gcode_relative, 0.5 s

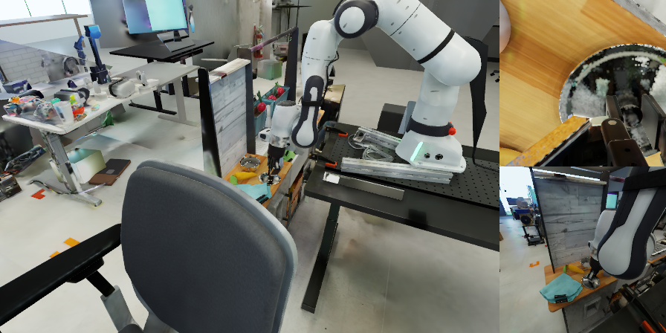R 523 125 19, 12 8 -99, -58 81 0, 17. Camera 141 1069 756, 38 -73 -56, -89 -46 0

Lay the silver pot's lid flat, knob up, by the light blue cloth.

G91 G1 X-0.6 Y0.0 Z7.1 A0.0 B0.0 C0.4 S41.6
